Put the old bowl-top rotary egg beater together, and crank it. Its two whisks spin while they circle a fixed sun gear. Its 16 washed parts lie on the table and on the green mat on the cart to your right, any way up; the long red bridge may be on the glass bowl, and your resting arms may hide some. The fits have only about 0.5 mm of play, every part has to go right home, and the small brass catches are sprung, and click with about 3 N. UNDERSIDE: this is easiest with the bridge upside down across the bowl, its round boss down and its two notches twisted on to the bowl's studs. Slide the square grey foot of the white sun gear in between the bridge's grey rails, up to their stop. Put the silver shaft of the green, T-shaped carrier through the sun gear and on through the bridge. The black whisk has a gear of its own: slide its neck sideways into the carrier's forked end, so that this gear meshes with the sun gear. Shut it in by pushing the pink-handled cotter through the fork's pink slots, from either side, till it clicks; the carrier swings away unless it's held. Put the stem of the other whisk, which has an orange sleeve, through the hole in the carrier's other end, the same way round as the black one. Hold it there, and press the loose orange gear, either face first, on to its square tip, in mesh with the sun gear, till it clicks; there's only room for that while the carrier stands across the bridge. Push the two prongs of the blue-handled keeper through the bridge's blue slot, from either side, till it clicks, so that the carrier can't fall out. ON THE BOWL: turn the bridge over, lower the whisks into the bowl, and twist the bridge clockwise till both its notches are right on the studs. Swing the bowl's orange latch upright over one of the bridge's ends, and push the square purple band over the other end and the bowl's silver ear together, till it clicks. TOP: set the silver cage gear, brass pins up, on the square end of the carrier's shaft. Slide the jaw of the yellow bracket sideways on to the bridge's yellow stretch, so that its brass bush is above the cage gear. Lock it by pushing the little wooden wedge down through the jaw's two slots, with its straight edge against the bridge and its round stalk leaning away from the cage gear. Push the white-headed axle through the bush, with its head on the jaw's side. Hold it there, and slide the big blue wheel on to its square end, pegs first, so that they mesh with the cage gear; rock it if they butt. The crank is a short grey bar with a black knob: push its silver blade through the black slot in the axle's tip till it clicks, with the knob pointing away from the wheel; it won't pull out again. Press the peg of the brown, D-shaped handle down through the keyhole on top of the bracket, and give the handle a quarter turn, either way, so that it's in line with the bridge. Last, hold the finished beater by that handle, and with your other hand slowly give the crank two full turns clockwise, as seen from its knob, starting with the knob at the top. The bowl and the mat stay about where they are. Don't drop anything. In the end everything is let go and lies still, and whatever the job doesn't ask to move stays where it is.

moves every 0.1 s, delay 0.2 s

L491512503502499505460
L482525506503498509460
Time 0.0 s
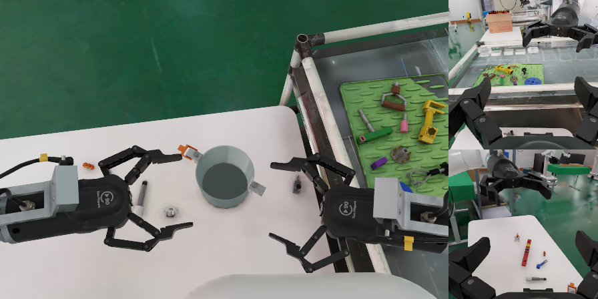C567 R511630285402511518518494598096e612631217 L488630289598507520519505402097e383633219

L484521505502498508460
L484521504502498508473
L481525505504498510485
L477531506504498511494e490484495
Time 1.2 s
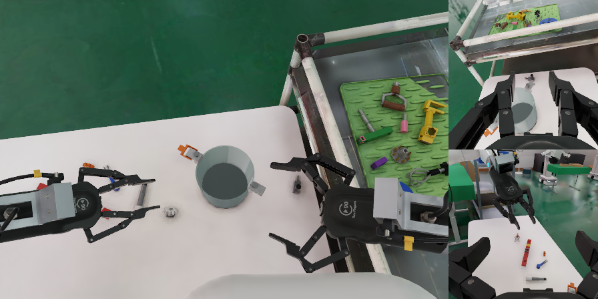C567 R511630285402511518518494598096e612631217 L468656294589536527520522405041e377624215

L483518506502499507500
L484518506501499507500
L480524507502499508500
L476530507503499510500
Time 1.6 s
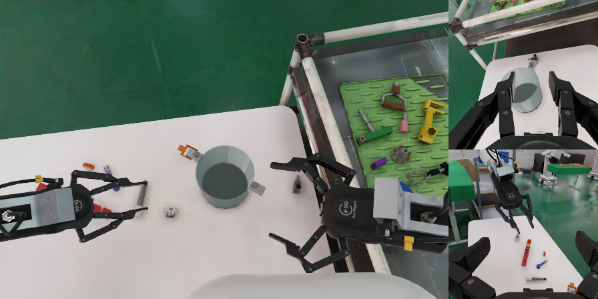C567 R511630285402511518518494598096e612631217 L461666296584545529518527405041e375621215

L484519505501499507500
L484520504501500507500
L481524506502500508500
L477530506502500510500
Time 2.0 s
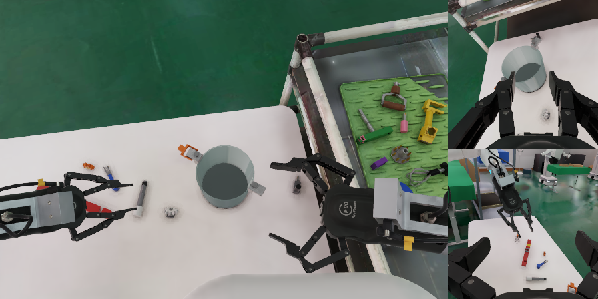C567 R511630285402511518518494598096e612631217 L453675298578554531516532406041e375620215

L485519505501500506500e498494501
L485518505501500506500e498494501
L480522508502500509500
L476529508503500511500
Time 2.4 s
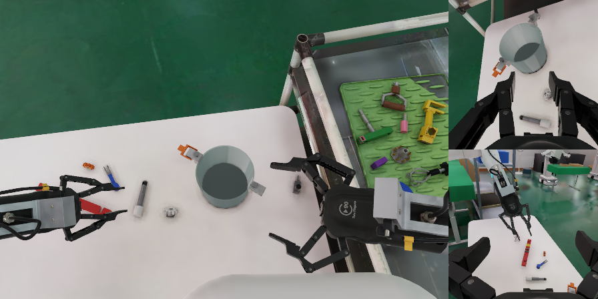C567 R511630285402511518518494598096e612631217 L446685300572562532512535407041e375619215

L485518506502500507500
L486519504501500506500
L480526505501500509500
L477531506501500511500
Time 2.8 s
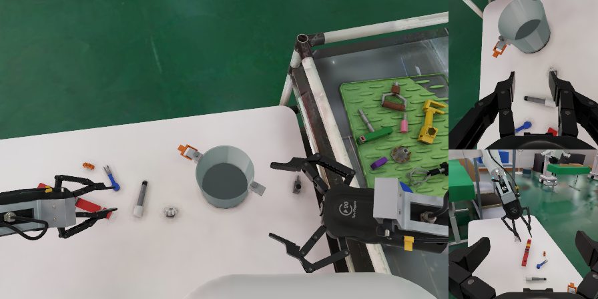C567 R511630285402511518518494598096e612631217 L438693302564569534507538408041e375619216

L486520503501501507500
L487519504501501507500
L481525507501501509500
L477530507501501511500
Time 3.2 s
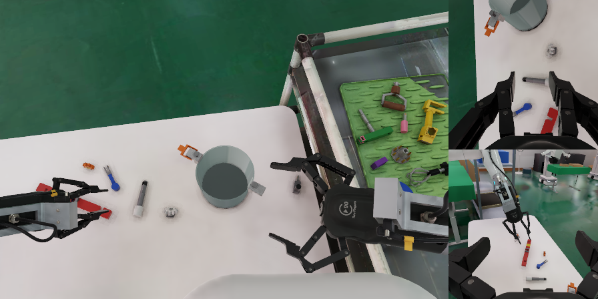C567 R511630285402511518518494598096e612631217 L431702303557575534503540408041e376620216

L486518506501501507500
L486518505501501508500
L482524507501501510500
L478529507501502512500
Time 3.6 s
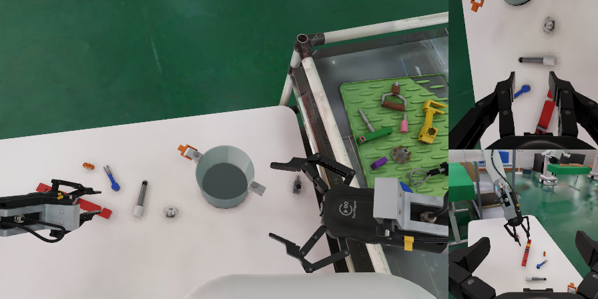C567 R511630285402511518518494598096e612631217 L423712306546582534496541409041e377621218

L487518506501501507500
L487518506501501508500
L482525507501502511500
L481530505500503513500
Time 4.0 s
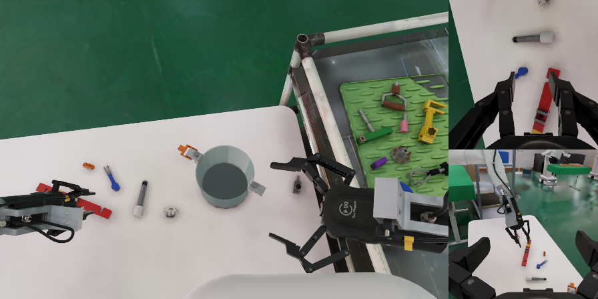C567 R511630285402511518518494598096e612631217 L417721307537586534490540409041e378622220

L481528507500502514500
L481528509500503515500
L485522508500503512500
L486522507500503513500
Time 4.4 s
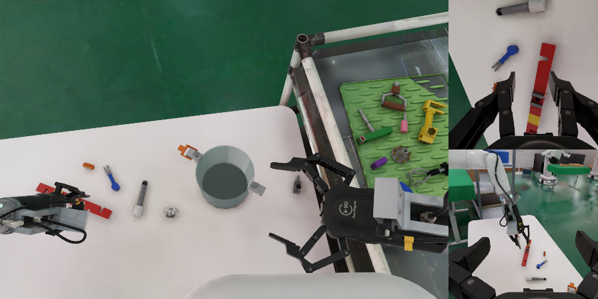C567 R511630285402511518518494598096e612631217 L408732309521592533480537409041e381625224

L485523507499503515500
L492518506499503512500
L494513506499503511500
L491514504498503512500
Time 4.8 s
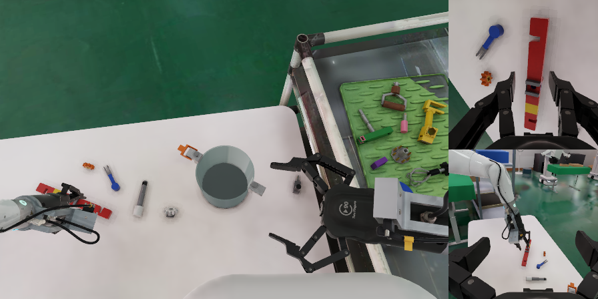C567 R511630285402511518518494598096e612631217 L402742312503595531470530409041e387629230

L496513504498503511500
L498508503499502507500
L498506502500501505500
L497506502500500504500
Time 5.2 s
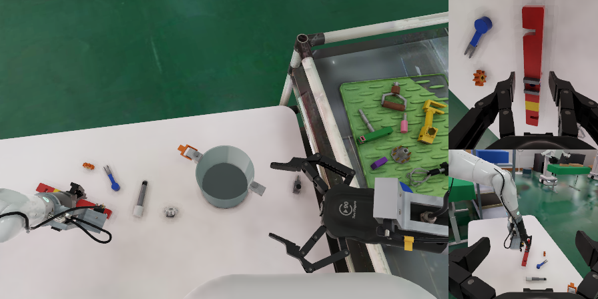C567 R511630285402511518518494598096e612631217 L400747312492595529464524410041e392631235

L499508501499501504500
L499509500499501503500
L498508500499501503500
L498508501499501503500
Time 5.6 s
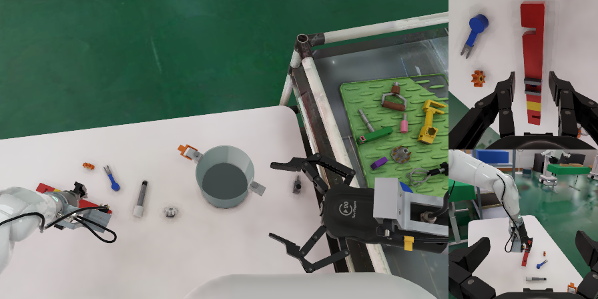C567 R511630285402511518518494598096e612631217 L399749314487595528462522410041e395633237

L500506500
L502502500
hold
hold
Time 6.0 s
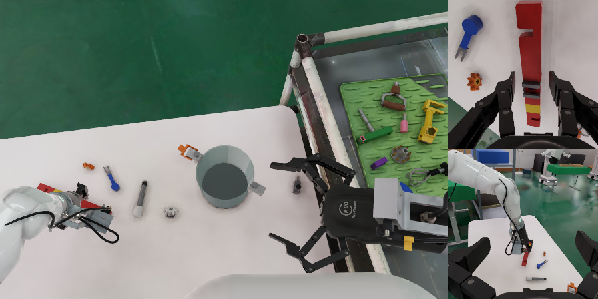C567 R511630285402511518518494598096e612631217 L398752314484595528461520410041e398634239

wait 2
L500505500
L500509501500499501500
L499512501
L500512501
L498510501
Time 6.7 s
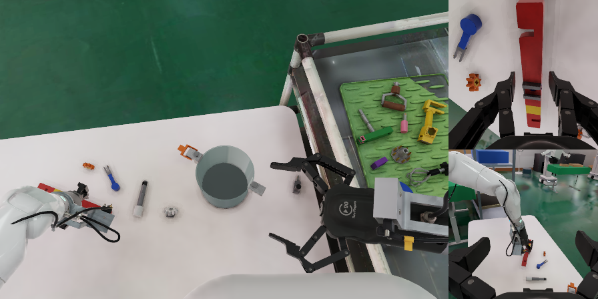C567 R511630285402511518518494598096e612631217 L398754315483595528462519410041e399635239

L500507501
L501506501
L501507501
L500509500
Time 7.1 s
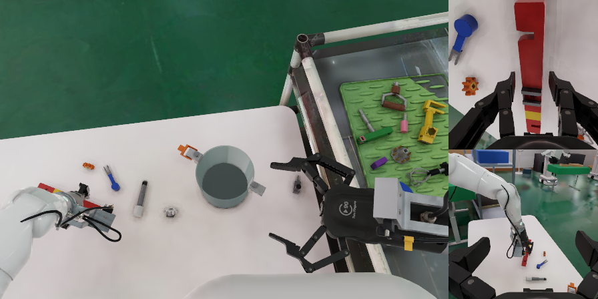C567 R511630285402511518518494598096e612631217 L397756315483594528461519410041e401637240

L500509500
L500506500
L501503500
L501501499500500500460
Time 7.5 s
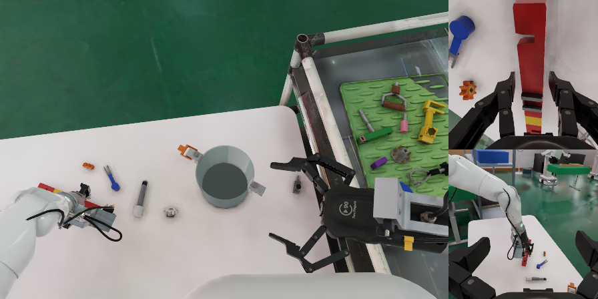C567 R511630285402511518518494598096e612631217 L397759316483595528461519410041e403638240

L501501499500500500460
L501501499500500500471
L499502498500500500473
L500501498500500500473
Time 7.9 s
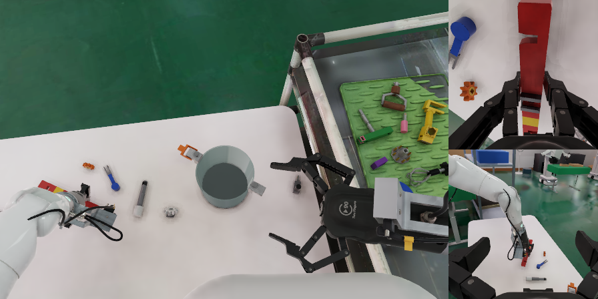C567 R511630285402511518518494598096e612631217 L397759316483594528461520410027e403638241

L500501499500500500473
L500501499
hold
hold
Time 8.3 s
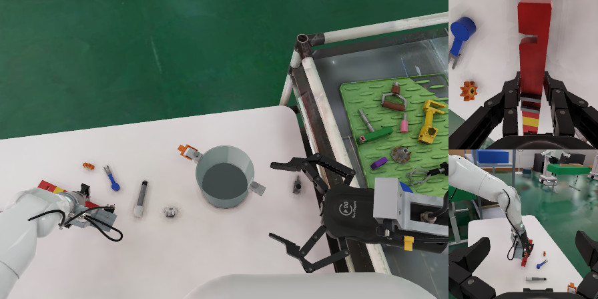C567 R511630285402511518518494598096e612631218 L397759316483594528461520410027e403638240

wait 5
R500515504499499495460 L500489499500501500490
R500530508499498490460 L501476499499502500490
R499525506499498492460 L499477501
R499524506499498492469 L501482507501506501490
R500531508499497490481e500485515 L506488504500511501490
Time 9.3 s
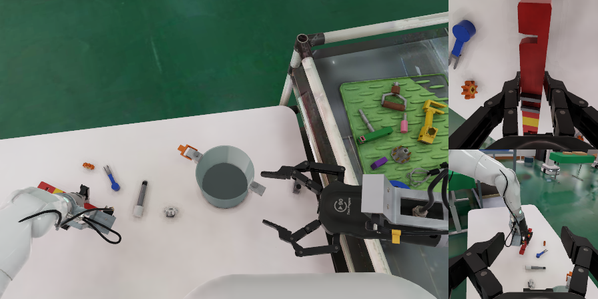C567 R511638288403519517516493598062e612629221 L398755314483595527460518410027e400636240

R501536510499497489491e499484518 L506487504499512500490
R502522508499499493500 L503490504499507500490
R501522508500499493500 L505490504500507500490
R501530508499498491500 L509490503500510500490
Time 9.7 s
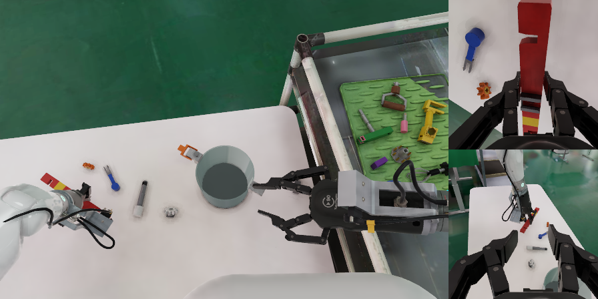C567 R511650290406532514512493599038e611625227 L400751315487595528448517416027e398633239

R501536509499497489500 L510488504500512500490
R500523506499497493500e496488514 L506490504500508500490
R499523506499497492500e496486514 L507491503500507500490
R501529510499498490500 L510490503500510501490
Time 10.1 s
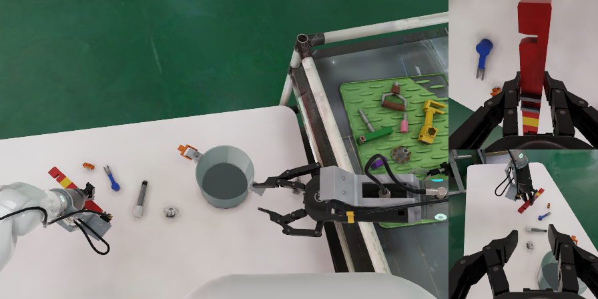C567 R512661293410543511508492599038e608623233 L403749315490596528437516424027e396631239

R500535511499498489500 L512489504500512500490
R499524507499498493500 L508491504500508500490
R498524507499497492500 L507491503500508500490
R497530507499497488500e486487520 L513489503500512500490
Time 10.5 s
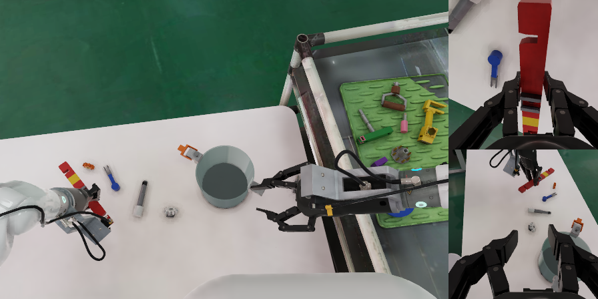C567 R513673297416554508505493600038e604619239 L407746315494596528427515433027e395630239

R495534506498496487500e483486522 L514488503500512500490
R492532508499495486500 L516487502500514500490
R489534507498495484500 L518487501500516500490
R489522504499496489500 L513489502500511500490
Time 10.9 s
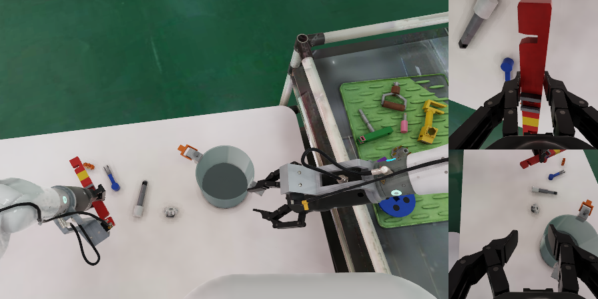C567 R512685299426567503499495600038e598616246 L413744314499596527417514446027e394628240

R486519502500497494500 L514489502500512500490
R484523501500499495500 L519487501500516500490
R487516499500499497500 L524484500501518500490
R494506498 L523484500501519500490
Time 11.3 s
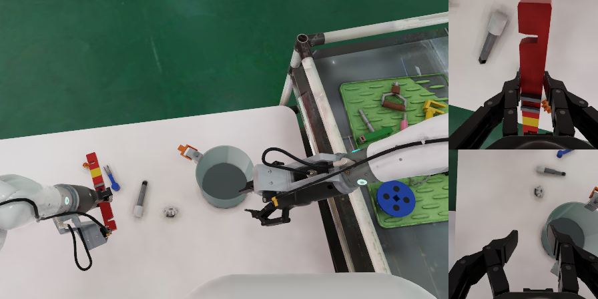C567 R508695301436577499495497600038e590613253 L419741314504596526408513464027e393626240

Re501494501 L522485499501519500490
Re501493502 L522485499501518500490
R501499502 L523485498501519500490
R501499502 L523485498501519500490
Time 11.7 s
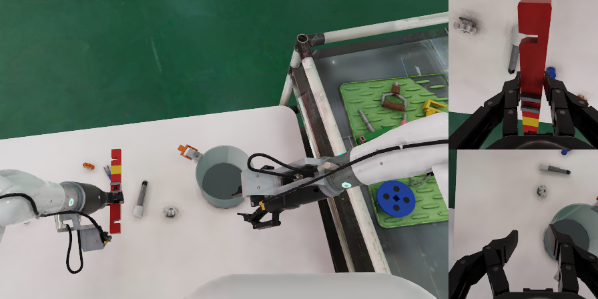C567 R505698300437578498494497600038e588614254 L428736312511596525401513491027e393624242

L525484497502519500490
L525484497502519500490
L524485497502519500490
L524485497502518500490
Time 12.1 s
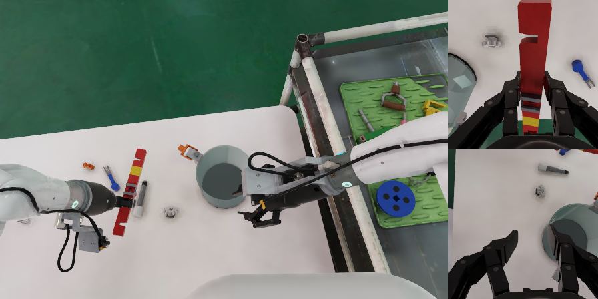C567 R505698300437578499494497600038e589613254 L438731310517596522403513519027e394621243

L525486496502519500490
L526486496502519500490
L525486496502519499490
L525486496503519500490
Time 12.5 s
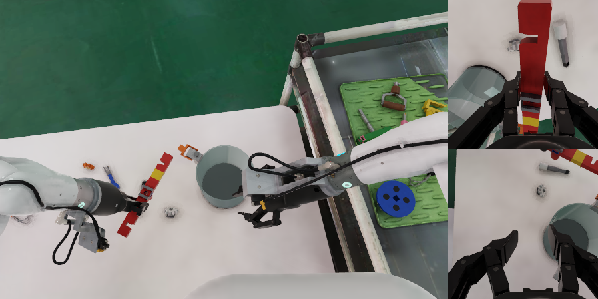C567 R505698300437578499494497600038e589613254 L447727307522596518411512545027e396620246

L524486496503518500490
Re500494502 L526486496503519500490
Re500494502 L525486495503519500490
L525486495503519500490
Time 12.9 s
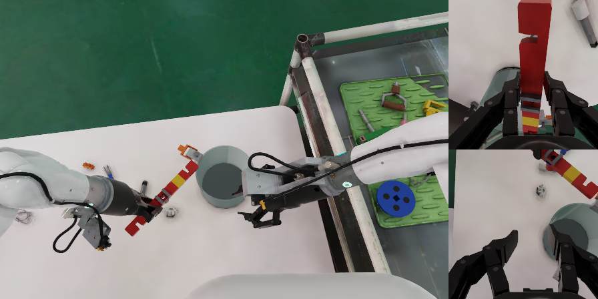C567 R505698300437578499494497600038e589613254 L457723305527595515427510568027e398618249

L525486495504519499490
L525486495504519499490
L524486495504519500490
L526484496504519499490
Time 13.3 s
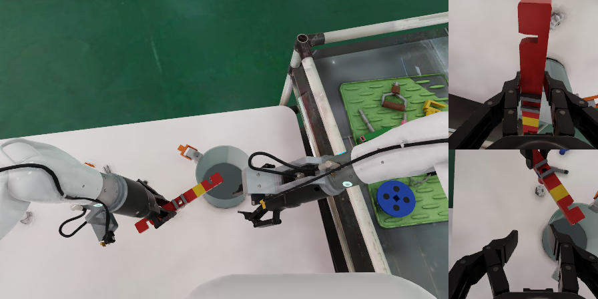C567 R505698301437578499494496600038e589612254 L467719302531595510449507585027e402616252

L524483496504518499490
L523482496504518499490
L522480497505517498490
L518481499505514497490
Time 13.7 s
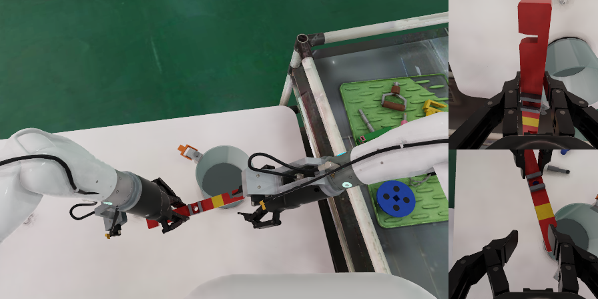C567 R505698300437578499494497600038e589612254 L476714299534594506474503596027e406615255

L513483500504511498490
L512487502502506499490e504488505
L513490503e506488506
L511492504
